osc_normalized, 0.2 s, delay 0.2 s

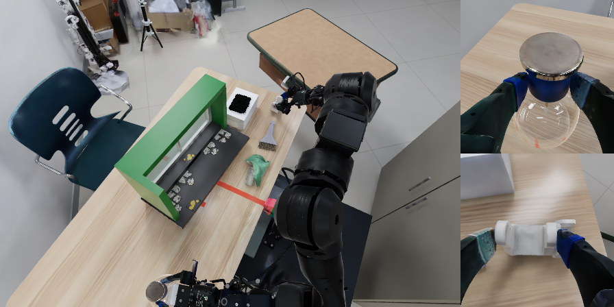R 210 -430 67, 76 -12 -64, -15 -99 1, 55. L 236 394 153, 90 31 -29, 32 -95 0, 40. Camera 66 328 902, 22 -45 -87, -90 -44 0

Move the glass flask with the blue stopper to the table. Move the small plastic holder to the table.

[0.002, 0.000, -0.022, 0.000, 0.000, 0.000, 0.12, 0.000, 0.032, -0.051, -0.002, 0.002, -0.003, 0.56]
